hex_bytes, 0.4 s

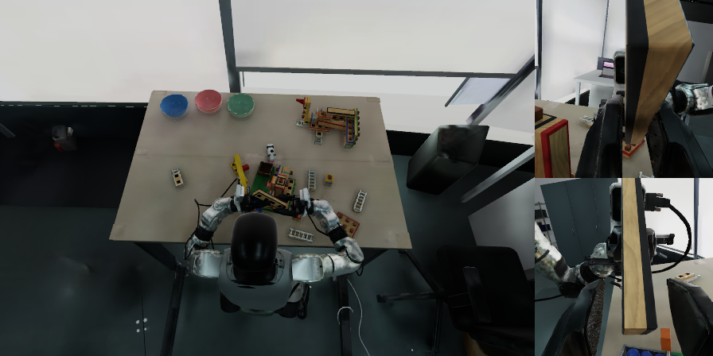R 49 937 409, -98 -20 3, 0 14 99, 44. L 24 904 412, 95 -31 6, 1 -15 -99, 16. Camera 1139, 2 88 48, 100 -2 0

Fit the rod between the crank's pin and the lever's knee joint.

7AA8616B57A77447DE6F18A77E381788E7CF7FAFFF
